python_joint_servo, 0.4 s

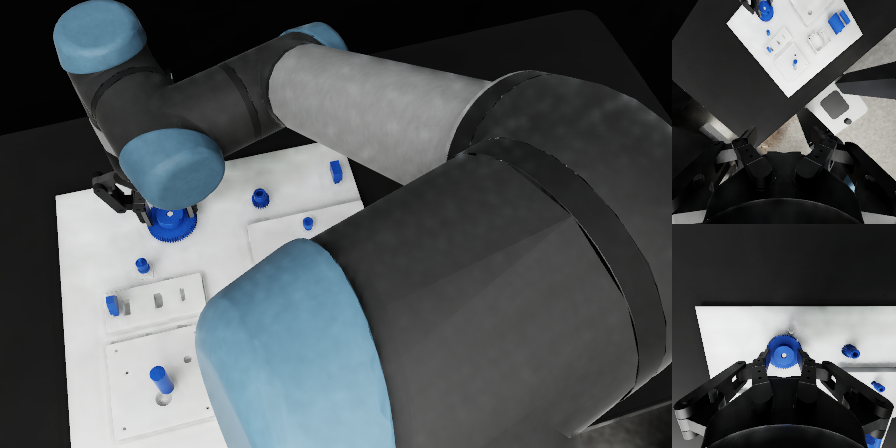R joints -164 -50 84 -124 -90 19, 633 68 39, 0 0 -100, -5 -100 0, 43. L joints -205 -117 116 -88 -89 18, 326 249 324, 1 1 -100, -69 -73 -2, 85. Camera 149 6 757, 48 -16 -86, -30 -95 1
right.servo_j([-2.864, -0.876, 1.473, -2.165, -1.573, 0.326])
right.gripper.move(0.043)
left.servo_j([-3.580, -2.050, 2.016, -1.537, -1.556, 0.320])
left.gripper.move(0.085)

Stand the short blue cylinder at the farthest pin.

right.servo_j([-2.864, -0.899, 1.462, -2.129, -1.573, 0.326])
right.gripper.move(0.042)
